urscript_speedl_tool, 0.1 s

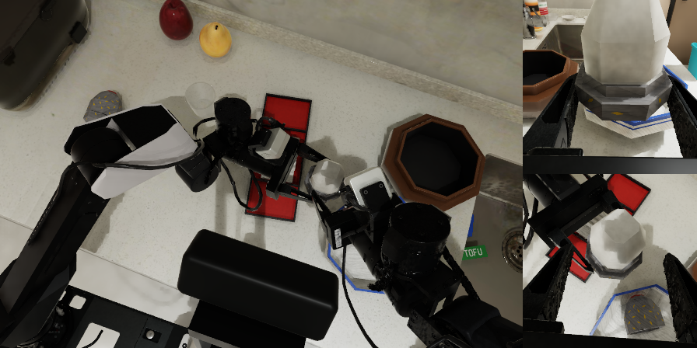R 123 547 133, -28 57 77, 94 -1 35, 70. L 108 612 164, 91 -7 -41, -42 -2 -91, 64. Camera 781, 1 96 28, 100 -1 0

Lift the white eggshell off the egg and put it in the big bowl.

speedl(in_tool([-0.001, 0.006, 0.003, 0.00, 0.00, 0.00]), a=5) # right
rq_move(78) # right
speedl(in_tool([0.000, 0.000, 0.000, 0.00, 0.00, 0.00]), a=5) # left
rq_move(129) # left
